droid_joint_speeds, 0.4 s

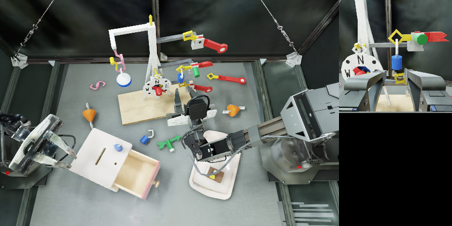R joints 6 15 34 -94 85 141, 175 -86 182, 97 22 -1, 22 -97 -1, 30. L joints 20 -53 70 -103 48 -69, -71 198 285, -46 -89 -1, -89 46 -1, 14. Camera -196 -27 821, 42 -2 -91, -2 -100 1

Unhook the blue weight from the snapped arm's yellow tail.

[0.00, 0.00, 0.00, 0.00, 0.00, 0.00, 0.52, 0.00, 0.00, 0.00, 0.00, 0.00, 0.00, 0.77]
